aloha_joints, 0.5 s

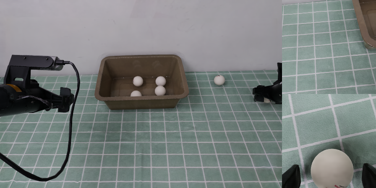R joints -12 122 -74 0 16 0, 482 -411 25, 48 -11 -87, -22 -98 0, 61. L joints -4 75 -43 -12 18 11, 355 258 191, 70 -8 -71, -11 -99 1, 99. Camera 10 22 557, 69 2 -72, 0 -100 -3
[-0.067, 1.309, -0.756, -0.216, 0.310, 0.197, 0.99, -0.216, 2.133, -1.291, -0.001, 0.286, -0.002, 0.60]

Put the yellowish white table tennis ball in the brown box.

[-0.067, 1.309, -0.756, -0.216, 0.310, 0.197, 1.00, -0.214, 2.142, -1.311, -0.010, 0.278, 0.006, 0.44]
